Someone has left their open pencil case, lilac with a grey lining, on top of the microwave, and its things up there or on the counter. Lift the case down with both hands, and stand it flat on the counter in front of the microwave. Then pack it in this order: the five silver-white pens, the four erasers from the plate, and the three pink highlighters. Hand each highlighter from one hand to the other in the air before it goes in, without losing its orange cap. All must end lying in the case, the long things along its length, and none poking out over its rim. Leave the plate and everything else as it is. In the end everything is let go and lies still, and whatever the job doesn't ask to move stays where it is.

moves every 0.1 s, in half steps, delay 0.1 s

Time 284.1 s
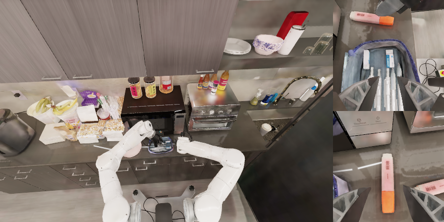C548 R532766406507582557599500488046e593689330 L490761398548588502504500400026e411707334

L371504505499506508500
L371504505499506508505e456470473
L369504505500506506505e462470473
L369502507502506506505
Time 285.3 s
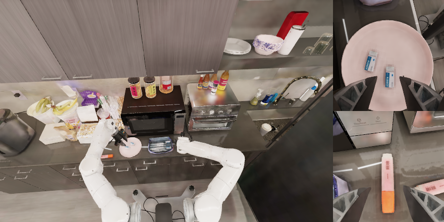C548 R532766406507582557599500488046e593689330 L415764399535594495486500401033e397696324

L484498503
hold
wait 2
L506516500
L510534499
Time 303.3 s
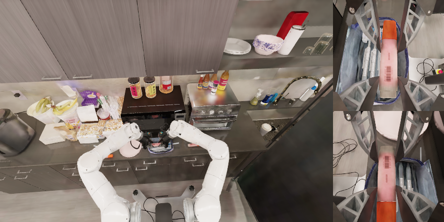C548 R483756393443582495491500600030e575684341 L474757392553585505509500400025e399683324

R542462503 L502534506474498498490
R581476514 L499560510472498498490
R613504520504500500500 L497574512476496498490
R631524523 L496566506486498501490
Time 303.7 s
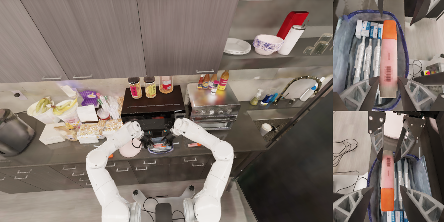C548 R493751394443582495490499599037e580682338 L475765393554583491509483402025e405687330

R631526523502504500500 L496546504
R629528523504504500505e554532466 L496526502
R631528521504504500505e550536467 L498522498
R627524521 L498512500500500500514
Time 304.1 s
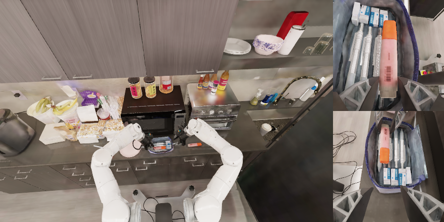C548 R518756398443582497489496599040e591686331 L475773393554583488510479403025e409692333

R627524523502504500500 L498508500500500500509
R627528523502504498500 L498476502502500500508
R629530521502504498500 L498448502
R625530519502504500500 L483414517512500501505
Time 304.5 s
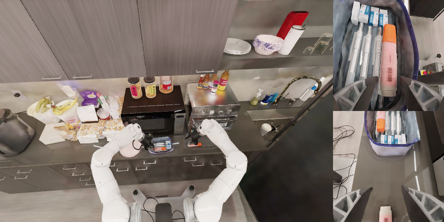C548 R542760402442581499489493599041e596690327 L475772393554583488510480403033e408691332

R621528518502504500500 L470400526522500502505e464466469
R597524515502504498505 L453410539524500502507e466476472
R573518513502504498505 L447430542520500501505
R536510504 L451452541516498503507
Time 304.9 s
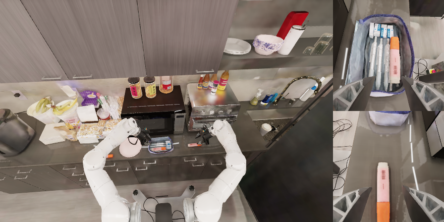C548 R562764405442581502491491599043e596694327 L469755397554584498510491401038e403686328

R514506501 L462460533514498501506
L481482515506500500500
L489492507
hold
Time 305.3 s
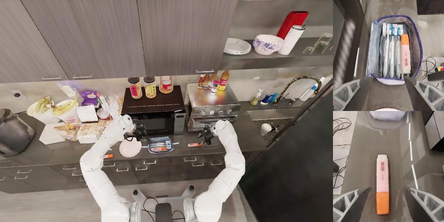C548 R566765406442581503491491599045e596695328 L462748404553585505511500401045e401683326

hold
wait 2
R496516498500498500500
R490532495
R484550493498496500500
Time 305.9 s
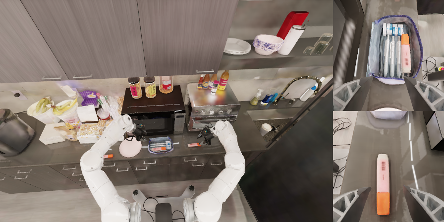C548 R566767406442581503491490599045e595696328 L462748404553585505511500401045e401683326

R483560491498492500500
R486550495
R492536497
R496522500
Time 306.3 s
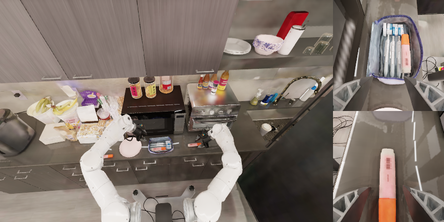C548 R563776404442581500487491599045e594699330 L462748404553585505511500401045e401683326

R496518500
R498508502500500500460
R500502500500500500460
R500500500500500498469
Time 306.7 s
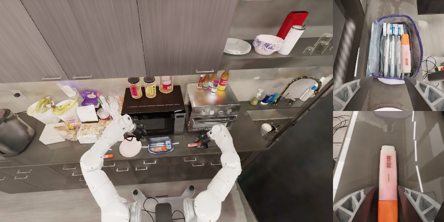C548 R562779405442581500487491599028e593701331 L461748404553585505511500401045e401683326

R500500500500500498477
R502500500500502500477
R502500500500502500477
hold
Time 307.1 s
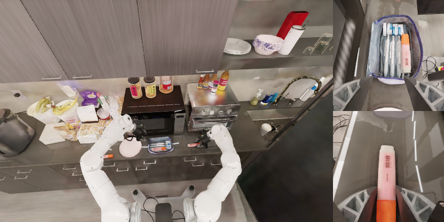C548 R562779405442581500487491599025e593701331 L461748404553585505511500401045e401683326

hold
R500470500
R496442500
R456428501
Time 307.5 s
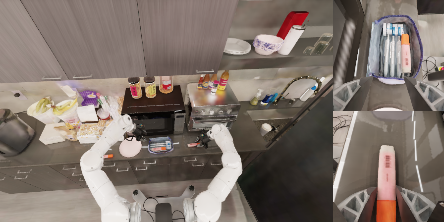C548 R562776404442582500488491599025e594699330 L461748404553585505511500401045e401683326

R416430500498500500490
R384450500
R373470503
R368480499
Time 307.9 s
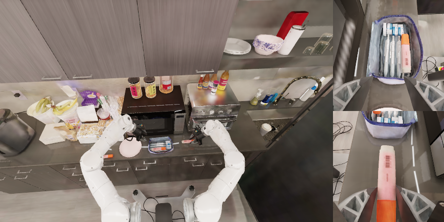C548 R545765405442582500490492599025e594693330 L461748404553585505511500401045e401683326

R368478499498498500490
R368478499
R366480499e458504533
R366480499e452510535
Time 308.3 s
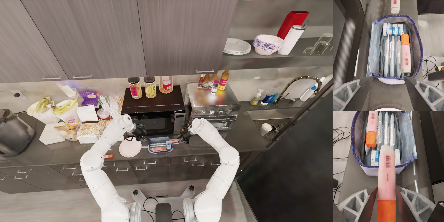C548 R523762405443582500490494599025e588690334 L461748404553585505511500401045e401683326

R366480499500498502490
R372480499
R378482500498500502490
R402486499
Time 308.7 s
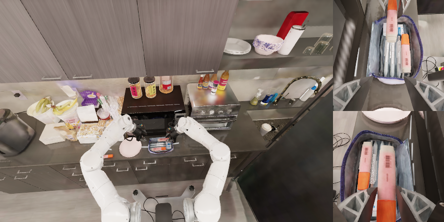C548 R495758406443582499490494599024e576691341 L461748404553585505511500401045e401683326

R420490499
R458494501
R484498499
hold
